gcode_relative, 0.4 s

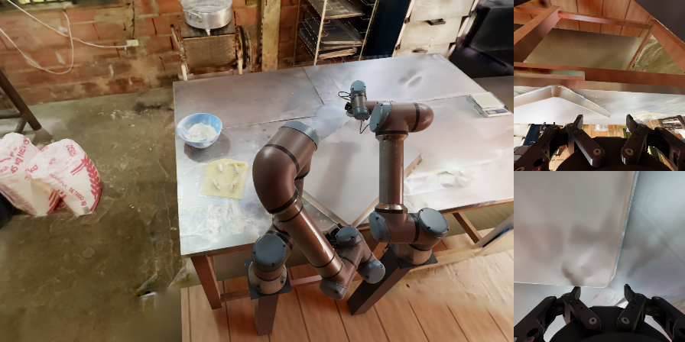R 837 -427 21, 26 -34 -91, 80 60 0, 88. L 116 28 85, 84 9 -53, -10 100 0, 88. Camera -418 432 1167, 63 -12 -76, -19 -98 0

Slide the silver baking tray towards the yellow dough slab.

T1 G91 G1 X0.3 Y2.9 Z0.4 A0.0 B0.2 C0.3 S87.6
